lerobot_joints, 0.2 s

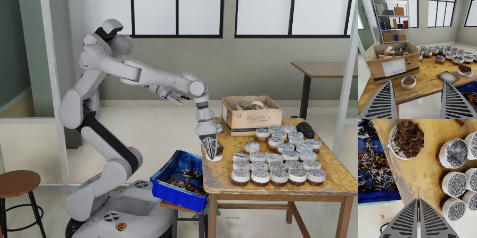R joints 37 -35 -104 -88 6 -53 60, 633 -199 78, 25 -13 -96, 97 5 25, 3. L joints 128 -4 -9 -164 -5 17 -5, 336 269 183, 93 2 -38, 2 -100 -1, 119. Camera 1021 -1732 843, -32 88 -34, 94 34 0
{"right_j1.pos": 36.7, "right_j2.pos": -34.6, "right_j3.pos": -103.8, "right_j4.pos": -88.1, "right_j5.pos": 5.8, "right_j6.pos": -53.2, "right_j7.pos": 59.6, "right_grip.pos": 3, "left_j1.pos": 128.3, "left_j2.pos": -3.8, "left_j3.pos": -9.1, "left_j4.pos": -163.5, "left_j5.pos": -5.2, "left_j6.pos": 17.5, "left_j7.pos": -5.3, "left_grip.pos": 99}

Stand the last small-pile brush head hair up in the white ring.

{"right_j1.pos": 40.4, "right_j2.pos": -33.7, "right_j3.pos": -109.3, "right_j4.pos": -96.8, "right_j5.pos": 0.3, "right_j6.pos": -55.2, "right_j7.pos": 59.5, "right_grip.pos": 0, "left_j1.pos": 128.3, "left_j2.pos": -3.8, "left_j3.pos": -9.1, "left_j4.pos": -163.5, "left_j5.pos": -5.2, "left_j6.pos": 17.5, "left_j7.pos": -5.3, "left_grip.pos": 99}
